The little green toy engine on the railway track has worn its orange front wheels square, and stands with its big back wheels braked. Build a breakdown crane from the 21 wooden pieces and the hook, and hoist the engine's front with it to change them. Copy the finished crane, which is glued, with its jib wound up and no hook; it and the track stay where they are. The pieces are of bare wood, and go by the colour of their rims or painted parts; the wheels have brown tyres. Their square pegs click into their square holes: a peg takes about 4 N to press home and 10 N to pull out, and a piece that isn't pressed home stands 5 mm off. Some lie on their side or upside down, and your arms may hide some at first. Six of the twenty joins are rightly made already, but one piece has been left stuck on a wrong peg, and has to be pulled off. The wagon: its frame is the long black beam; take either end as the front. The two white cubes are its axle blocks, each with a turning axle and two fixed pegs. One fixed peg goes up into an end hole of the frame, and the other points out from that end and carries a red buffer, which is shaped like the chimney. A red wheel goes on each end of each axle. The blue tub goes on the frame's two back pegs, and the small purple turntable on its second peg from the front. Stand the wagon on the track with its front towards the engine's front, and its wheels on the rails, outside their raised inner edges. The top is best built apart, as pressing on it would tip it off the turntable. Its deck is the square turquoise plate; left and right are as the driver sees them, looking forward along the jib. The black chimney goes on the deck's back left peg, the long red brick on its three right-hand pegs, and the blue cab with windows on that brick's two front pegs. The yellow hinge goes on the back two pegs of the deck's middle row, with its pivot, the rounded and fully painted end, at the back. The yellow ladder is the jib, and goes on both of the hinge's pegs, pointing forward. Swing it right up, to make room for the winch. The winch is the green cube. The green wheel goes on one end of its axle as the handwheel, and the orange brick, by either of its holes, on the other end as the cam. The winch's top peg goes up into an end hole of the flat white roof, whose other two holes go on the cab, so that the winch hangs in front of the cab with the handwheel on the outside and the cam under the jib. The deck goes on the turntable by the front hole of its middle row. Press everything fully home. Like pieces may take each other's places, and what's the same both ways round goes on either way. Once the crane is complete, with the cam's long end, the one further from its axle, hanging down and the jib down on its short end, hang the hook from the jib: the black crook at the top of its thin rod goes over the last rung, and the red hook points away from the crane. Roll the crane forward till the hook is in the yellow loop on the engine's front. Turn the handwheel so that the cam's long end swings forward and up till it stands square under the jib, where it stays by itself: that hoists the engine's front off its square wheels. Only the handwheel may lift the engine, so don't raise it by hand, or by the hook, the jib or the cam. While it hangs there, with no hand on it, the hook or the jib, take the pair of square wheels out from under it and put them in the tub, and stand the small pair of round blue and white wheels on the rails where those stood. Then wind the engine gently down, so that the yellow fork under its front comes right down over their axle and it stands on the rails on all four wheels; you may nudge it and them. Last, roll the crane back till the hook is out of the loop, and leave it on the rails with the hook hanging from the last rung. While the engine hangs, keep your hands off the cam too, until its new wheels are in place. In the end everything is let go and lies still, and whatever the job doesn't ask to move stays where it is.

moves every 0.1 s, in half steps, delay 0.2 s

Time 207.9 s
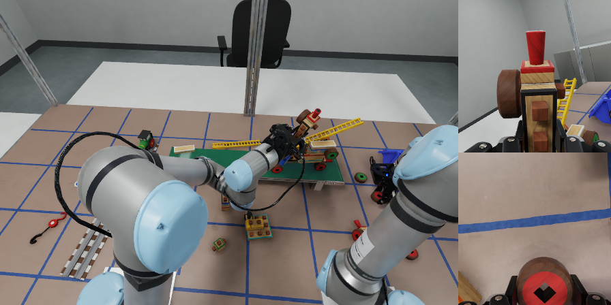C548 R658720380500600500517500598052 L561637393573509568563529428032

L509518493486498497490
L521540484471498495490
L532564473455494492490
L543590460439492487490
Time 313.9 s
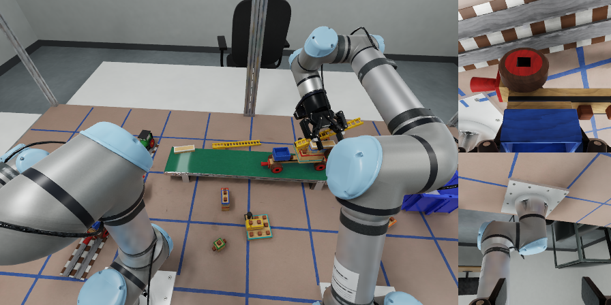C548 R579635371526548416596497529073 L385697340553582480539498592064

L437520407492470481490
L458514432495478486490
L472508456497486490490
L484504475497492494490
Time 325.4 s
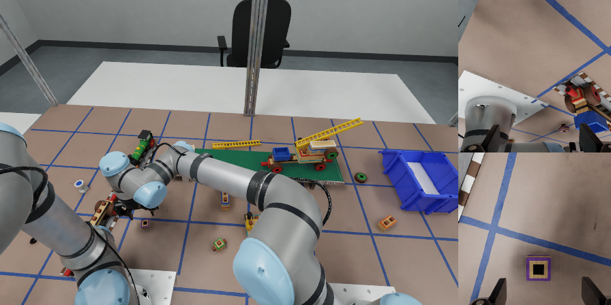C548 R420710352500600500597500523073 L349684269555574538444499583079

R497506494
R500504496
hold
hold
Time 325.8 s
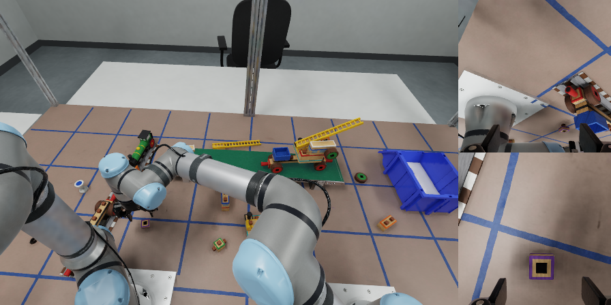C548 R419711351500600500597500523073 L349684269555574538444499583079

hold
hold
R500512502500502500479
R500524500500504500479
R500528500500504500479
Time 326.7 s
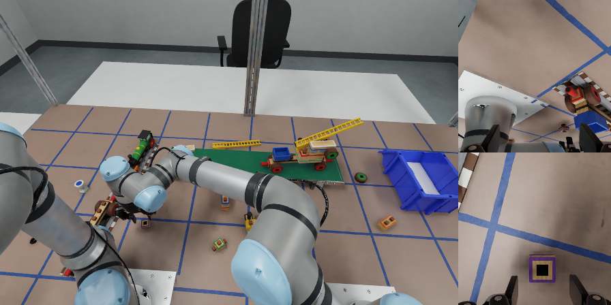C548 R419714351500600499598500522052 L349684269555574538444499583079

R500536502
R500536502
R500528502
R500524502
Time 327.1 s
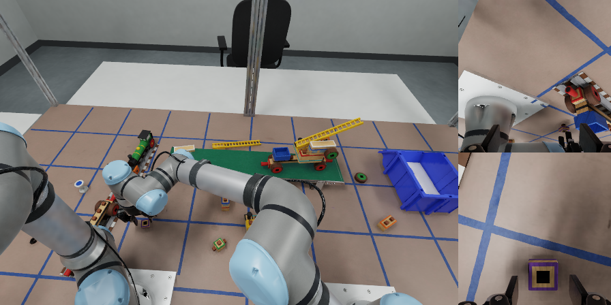C548 R419719351500600499598500522052 L349684269555574538444499583079

R500522502
R500518502
R500514502
R500510502502500500460
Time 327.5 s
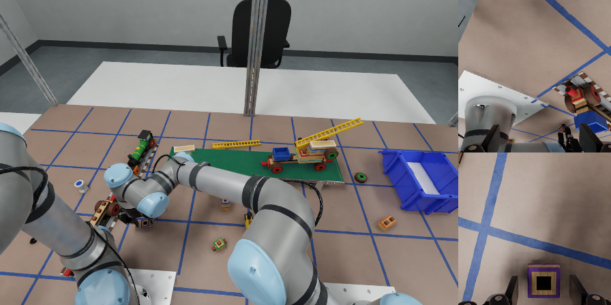C548 R419722351500600499598500522052 L349684269555574538444499583079

R500506502502500500460
R500504502502500500460
hold
R500500500500500500460
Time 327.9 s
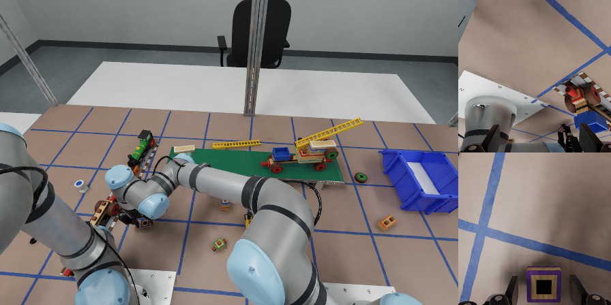C548 R420724351500600500598500522049 L349684269555574538444499583079

R500500500500500500469
R500500500500500500470
R500500500500500500470
hold
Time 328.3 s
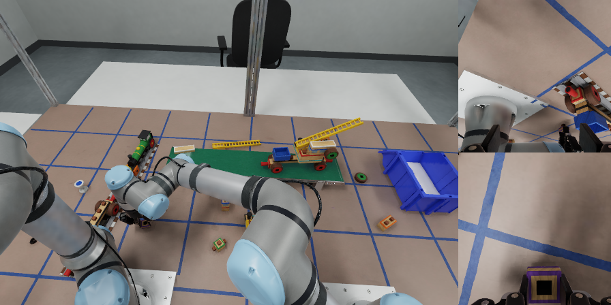C548 R420724351500600500598500522031 L349684269555574538444499583079

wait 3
R500494500
R500490500
R500478500
R500466500
R498466502
R498456502
R498452502
R498458502
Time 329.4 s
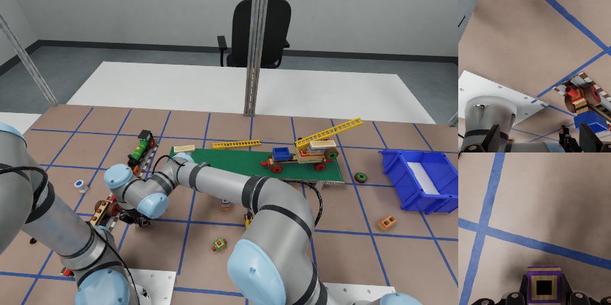C548 R420722351501600500598499522031 L349684269555574538444499583079

R498466502
R498476502
R498482500
R498486500
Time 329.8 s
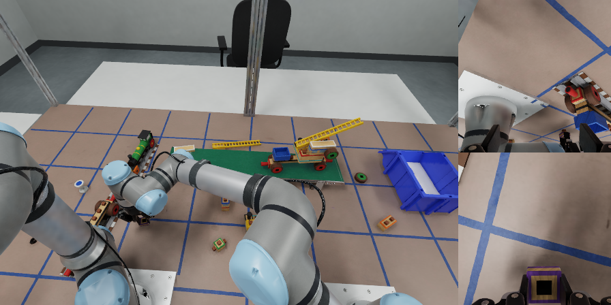C548 R420718351501600500598499522031 L349684269555574538444499583079

R498490500
R498492500
hold
hold
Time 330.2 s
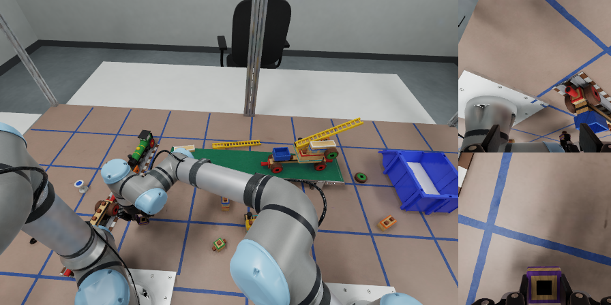C548 R420716351500600500598500522031 L349684269555574538444499583079

hold
hold
R502504500
hold
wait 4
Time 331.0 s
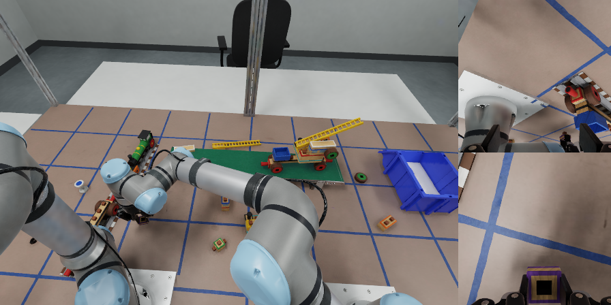C548 R419716351500600500598500522031 L349684269555574538444499583079

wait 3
R501494506498502504490
R504478520495508512490
R510450541490514527490
R520416568484522544490
R534378591480528562490
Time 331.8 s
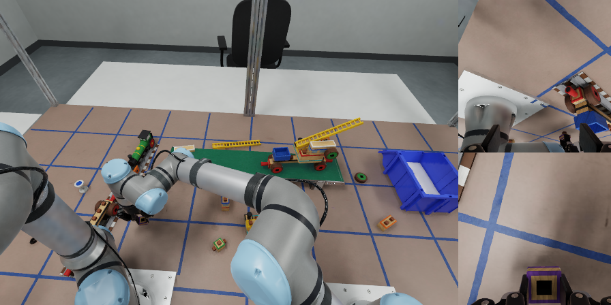C548 R419716351498600499598502521031 L349684269555574538444499583079

R552340606479532578490
R573304614478534590490
R596272610483532600490
R582316583487524577490
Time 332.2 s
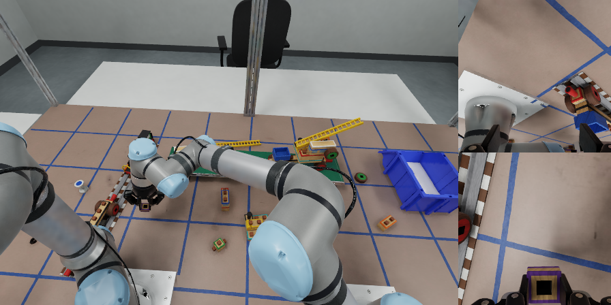C548 R423703360475597493596525510031 L349684269555574538444499583079

R601302569493520581490
R619294551497516581490
R638282534502512584490
R614326522502510566490
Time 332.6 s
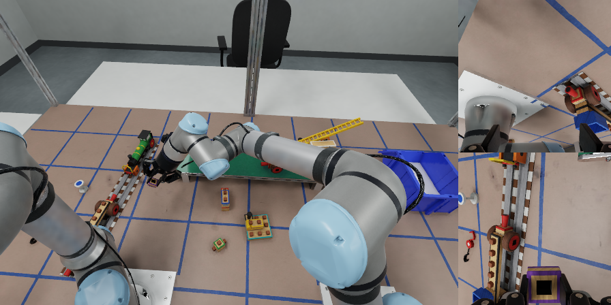C548 R433679371442581492581558497031 L349684269555574538444499583079

R621332503506506562490
R616350490507504556490
R609366482508502549490
R591394480508500539490
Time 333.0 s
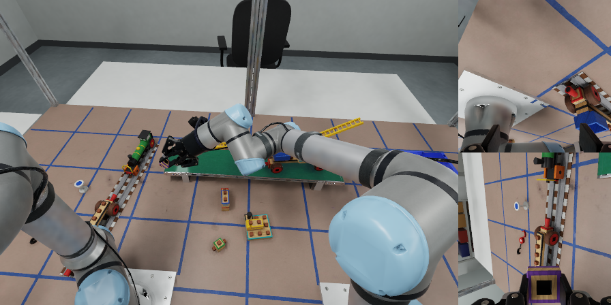C548 R447656374420559496560580494031 L349684269555574538444499583079

R563430484506500526490
R539460490503500516490
R522480496503500508490
R512490501
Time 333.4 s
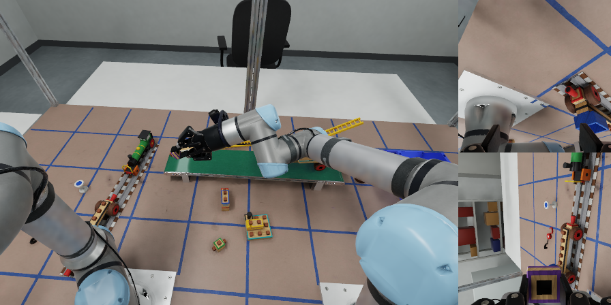C548 R458642372411545497545589497031 L349684269555574538444499583079

R506496501
R504498504
R502500504
hold
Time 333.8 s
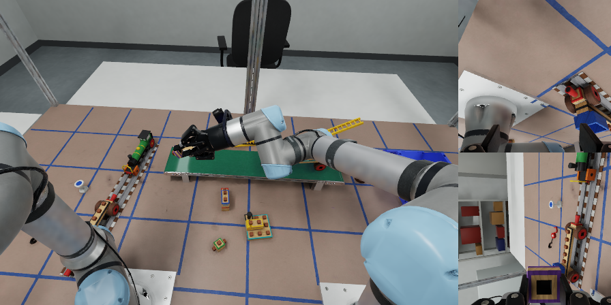C548 R459640371410542498543590498031 L349684269555574538444499583079

hold
L501500510502502500500
L505500538508506497500
L513496581517514490500
L526492632529524483500
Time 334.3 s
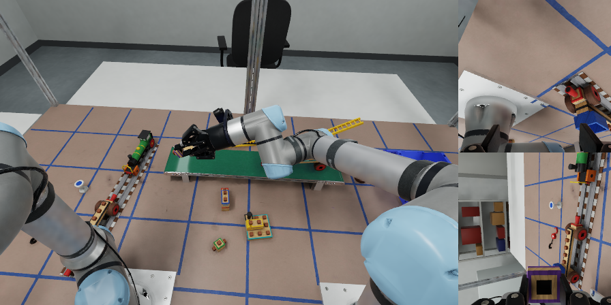C548 R460640372409542498542591498031 L349684269555574538444499583079

L547486683540532476500
L571474725549540465500
L602460758556544457500
L589464705545536464500
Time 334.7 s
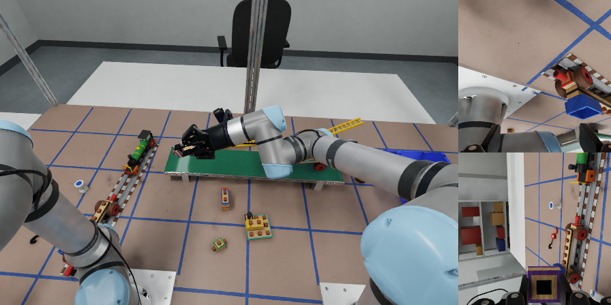C548 R460640372409542498542591498031 L351683283563567540451493587079

L616452716544538456500
L642436720543540446500
L620446676534532455500
L651430687533534445500
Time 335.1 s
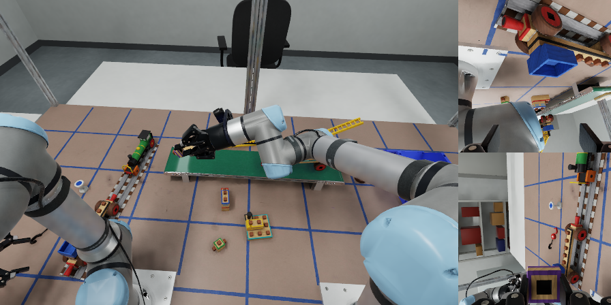C548 R460640372409542498542591498031 L362678311579547540464482592079

L678416689528536437500
L648430647521528448500
L675418653517530440500
L694410647510532435500
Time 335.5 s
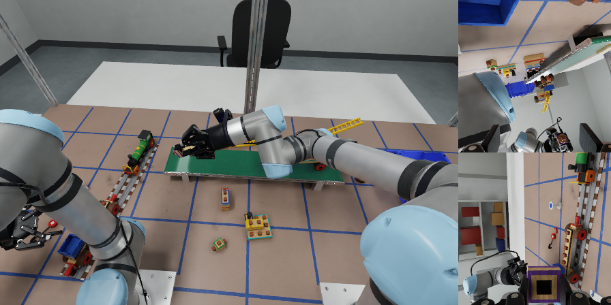C548 R460640372409542498542590498031 L380670334592523532473475593079

L659428614505526447500
L681420614499528442500
L692418605491528443500
L712416603482528439500
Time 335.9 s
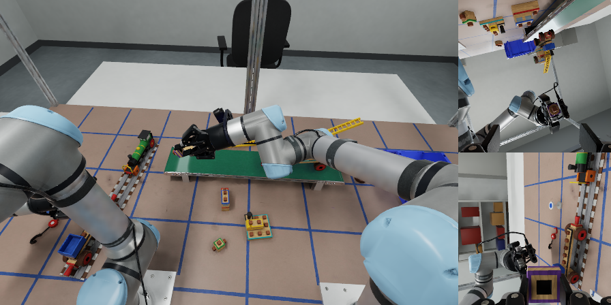C548 R460640372409542498542590498031 L400660351598498521479475595079

L721418594475528442500
L716428579469528449500
L700442562468526457500
L675456546467524465500
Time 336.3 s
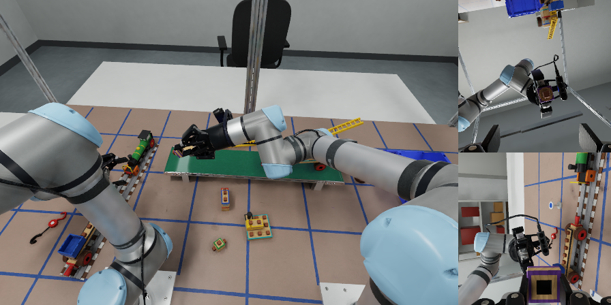C548 R460640372409542498542590498031 L424651364596475510485484598079

L643468531472520474500
L606478520478514482500
L569488512485508489500
L541494506491504493500
